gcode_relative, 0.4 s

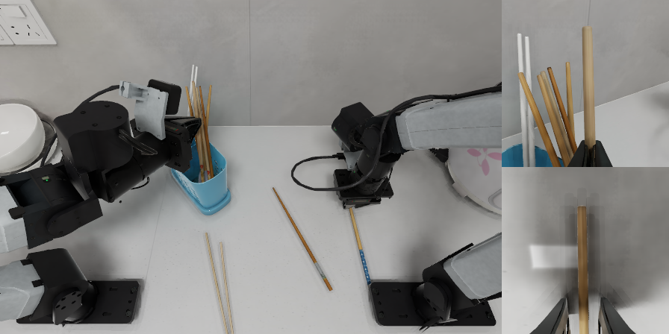R 203 -213 13, -1 0 -100, 4 -100 0, 22. L 260 107 209, 82 -49 -28, -48 -87 13, 5. Camera -81 1 572, 56 1 -83, 1 -100 -1

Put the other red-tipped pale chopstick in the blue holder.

T1 G91 G1 X0.0 Y-0.1 Z1.2 A-0.2 B-0.1 C-0.3 S17.7
T2 G91 G1 X-1.6 Y3.8 Z-5.1 A1.4 B1.2 C0.6 S28.2
